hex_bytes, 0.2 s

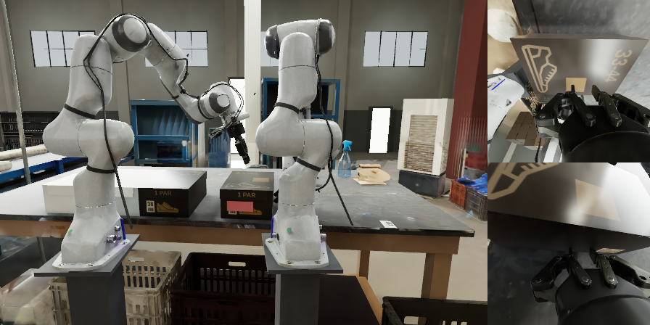R 142 395 1264, -62 73 27, 11 -26 96, 44. L 13 234 1283, 34 94 -4, 11 0 99, 44. Camera 437, 0 19 98, 100 0 0

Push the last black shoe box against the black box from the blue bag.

9267F48FA8008008008168B07F87BE8008008007FD
